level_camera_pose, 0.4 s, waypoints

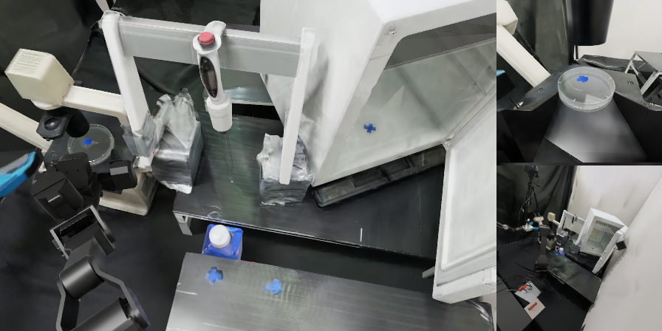R -329 720 394, -17 32 93, 98 0 18, 85. Camera 757, 0 89 46, 100 -1 0
R418680348483532593598500518085

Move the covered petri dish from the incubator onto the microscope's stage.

R421678342482539590598500520085
